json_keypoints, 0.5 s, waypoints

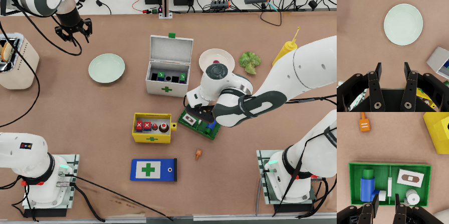R 230 -164 96, 3 0 -100, 50 87 1, 32. L 468 355 329, 0 0 -100, 33 -94 0, 49. Camera -231 7 1070, 44 -1 -90, -3 -100 0
{"right": {"points": [226.7, -164.2, 216.3, 217.0, -186.9, 96.1, 242.9, -142.1, 96.7]}, "left": {"points": [467.5, 355.9, 449.2, 479.4, 322.7, 329.3, 456.4, 388.2, 329.0]}}

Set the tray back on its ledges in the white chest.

{"right": {"points": [228.3, -162.4, 201.8, 214.9, -184.7, 81.8, 241.8, -140.0, 81.9]}, "left": {"points": [467.2, 355.9, 449.2, 479.1, 322.7, 329.4, 456.1, 388.4, 329.1]}}
